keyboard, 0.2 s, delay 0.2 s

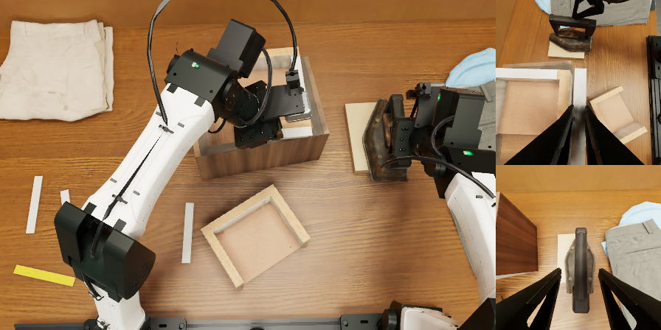R 305 738 350, 1 78 63, 100 0 -1, 55. L 46 675 314, 55 83 4, 9 -2 -100, 17. Camera 907, -1 94 35, 100 1 0

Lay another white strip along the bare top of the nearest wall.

R> d1 f19 w2 e1 L> r10 w20 i3 l1 x15
